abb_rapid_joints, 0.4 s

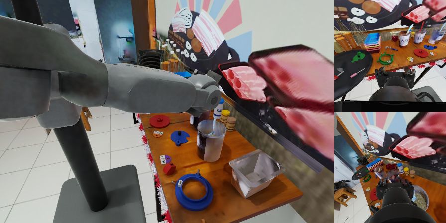R joints 55 23 -105 88 100 -17 -36, 597 -206 251, 45 74 -50, 70 -64 -32, 48. L joints 116 -68 -72 -135 -24 34 31, 295 341 114, 77 -20 -60, -25 -97 0, 89. Camera 266 -771 590, 25 81 -53, 96 -29 -1
T_ROB_R: MoveAbsJ [55.3,23.1,-105.0,88.1,99.6,-16.9,-35.9], vmax, fine, tool0;
T_ROB_R: g_MoveTo 48.5;
T_ROB_L: MoveAbsJ [116.4,-68.3,-72.0,-135.2,-24.0,34.2,31.0], vmax, fine, tool0;
T_ROB_L: g_MoveTo 89.4;

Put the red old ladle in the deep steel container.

T_ROB_R: MoveAbsJ [42.7,42.2,-101.5,61.0,104.6,-14.2,-53.8], vmax, fine, tool0;
T_ROB_R: g_MoveTo 36.8;
